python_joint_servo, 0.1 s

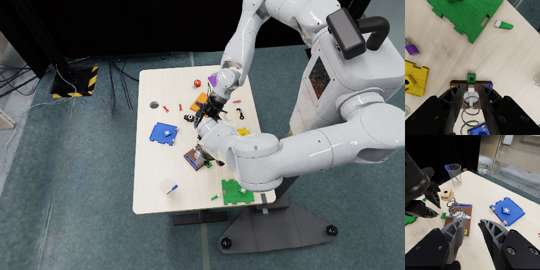R joints -29 -27 -15 -115 74 12 -21, 393 -113 118, 54 44 -72, 63 -77 1, 30. L joints -2 -80 47 -87 60 -38 -17, 365 11 61, 3 -7 -100, 82 58 -2, 22. Camera 428 470 1071, -4 -50 -86, -100 9 0
right.servo_j([-0.507, -0.476, -0.267, -2.006, 1.284, 0.213, -0.366])
right.gripper.move(0.030)
left.servo_j([-0.042, -1.398, 0.818, -1.520, 1.045, -0.661, -0.296])
left.gripper.move(0.022)

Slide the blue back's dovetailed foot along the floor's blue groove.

right.servo_j([-0.486, -0.463, -0.256, -2.018, 1.285, 0.221, -0.352])
right.gripper.move(0.048)
